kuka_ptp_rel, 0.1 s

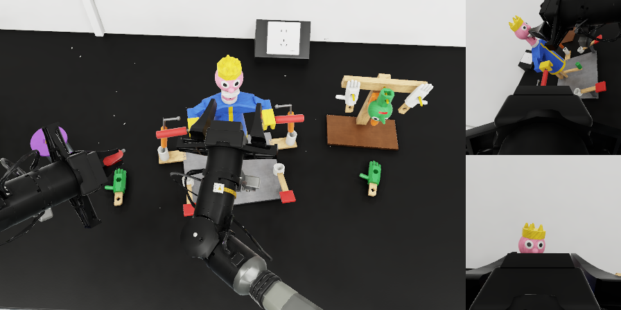R joints 46 130 -105 71 -63 108, 527 -26 278, 97 -16 17, -19 -97 14, 72. L joints 3 96 -76 -67 46 -53, 447 176 259, 64 -64 -43, -72 -30 -62, 13. Camera 135 -4 824, 49 -2 -87, -3 -100 1

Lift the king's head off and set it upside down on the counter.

R: PTP_REL {A1 -0.21, A2 0.58, A3 -0.99, A4 0.34, A5 -0.07, A6 0.12}
R: GRIP(71.9)
L: PTP_REL {A1 -0.01, A2 0.01, A3 0.11, A4 -0.09, A5 -0.04, A6 -0.02}
L: GRIP(0.0)
